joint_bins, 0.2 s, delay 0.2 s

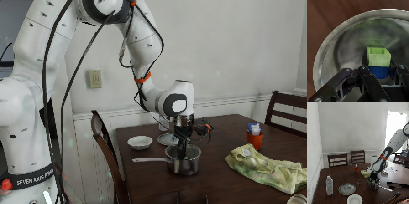R joints -34 29 17 -128 -15 156 -124, 516 -142 36, 0 1 -100, -87 -49 -1, 30. Camera -115 -615 476, 69 69 -22, 70 -71 -4

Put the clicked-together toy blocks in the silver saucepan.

128 128 128 128 128 128 128 129
